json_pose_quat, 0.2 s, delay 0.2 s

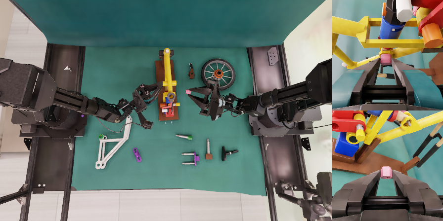R 86 -94 103, 37 88 -29, 77 -12 62, 19. L 94 34 165, 58 -82 2, 5 1 -100, 19. Camera -150 25 793, 22 -2 -97, 0 -100 2
{"right": {"position": [0.086, -0.094, 0.103], "rotation": [0.136, -0.474, -0.649, -0.579], "gripper": 0.019}, "left": {"position": [0.094, 0.034, 0.165], "rotation": [0.232, -0.195, 0.674, -0.674], "gripper": 0.019}}

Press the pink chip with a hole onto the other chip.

{"right": {"position": [0.091, -0.081, 0.123], "rotation": [0.048, -0.364, -0.681, -0.634], "gripper": 0.000}, "left": {"gripper": 0.000}}
